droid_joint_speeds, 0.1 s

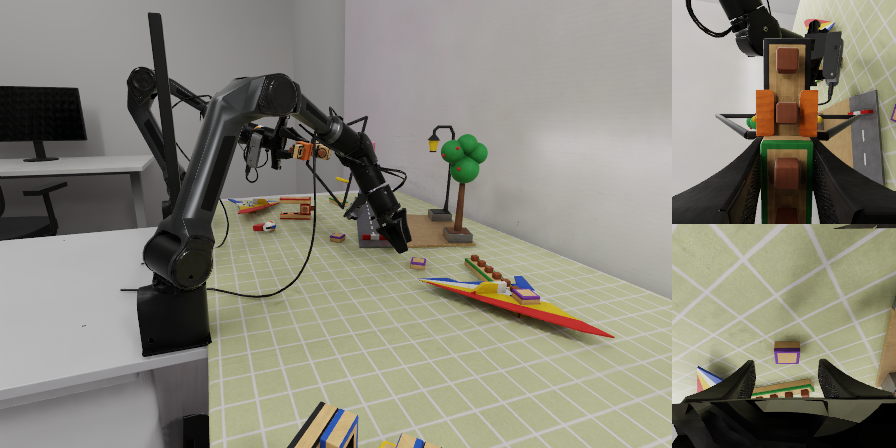R joints 28 118 -86 -31 53 -98, 445 -179 52, 38 -31 -87, 62 79 -1, 61. L joints -6 71 -33 71 -47 30, 300 97 233, 62 -76 -19, -18 10 -98, 31. Camera 32 -842 319, 35 89 -28, 93 -36 1

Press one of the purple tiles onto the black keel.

[-0.04, 0.04, 0.02, -0.02, -0.08, 0.00, 0.39, 0.00, 0.00, 0.00, 0.00, 0.00, 0.00, 1.00]
